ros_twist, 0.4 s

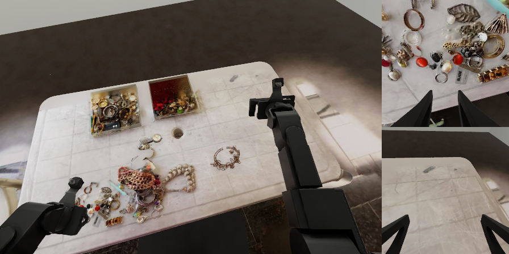R 616 -271 150, 86 -9 -50, -2 -99 15, 99. L 236 358 53, 0 -1 -100, -14 -99 1, 34. Base. Camera 217 27 650, 50 -2 -87, -2 -100 1

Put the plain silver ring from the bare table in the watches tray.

right_twist: {linear: {x: 0.000, y: 0.000, z: 0.000}, angular: {x: 0.00, y: 0.00, z: 0.00}}
right_gripper: {position: 0.099}
left_twist: {linear: {x: -0.001, y: 0.001, z: -0.010}, angular: {x: 0.00, y: 0.00, z: 0.00}}
left_gripper: {position: 0.034}
cmd_vel: {linear: {x: 0.000, y: 0.000}, angular: {z: 0.000}}
